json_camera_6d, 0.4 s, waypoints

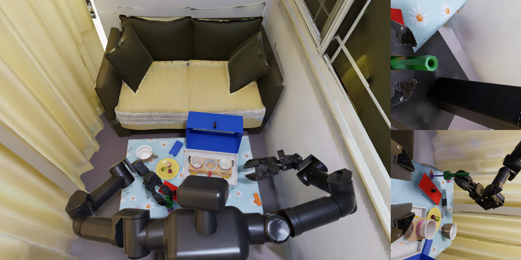R 264 215 1222, -95 24 22, -9 -84 54, 36. L -143 369 1228, 60 78 19, -68 62 -40, 20. Camera 1392, 1 -55 -84
{"right": {"position": [0.264, 0.215, 1.222], "rotation": [-0.311, -0.489, -0.815, -0.091, -0.838, 0.538], "gripper": 0.036}, "left": {"position": [-0.143, 0.369, 1.228], "rotation": [0.433, -0.112, -0.894, -0.675, 0.617, -0.405], "gripper": 0.020}}

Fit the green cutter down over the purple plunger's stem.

{"right": {"position": [0.264, 0.215, 1.222], "rotation": [-0.310, -0.490, -0.815, -0.091, -0.838, 0.538], "gripper": 0.036}, "left": {"position": [-0.143, 0.394, 1.265], "rotation": [0.433, -0.115, -0.894, -0.674, 0.617, -0.406], "gripper": 0.003}}
